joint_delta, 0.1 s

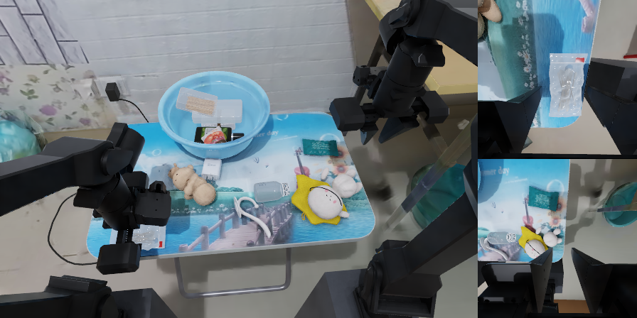R joints -10 90 75 -76 0 -11, 264 -274 144, -1 0 -100, 2 -100 0, 30. L joints -12 73 33 -50 0 77, 165 194 21, 0 0 -100, -100 0 0, 73. Camera -97 9 578, 61 -4 -79, -8 -100 -1

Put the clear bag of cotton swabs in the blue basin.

R500500500500500500501 L500507497506500501501
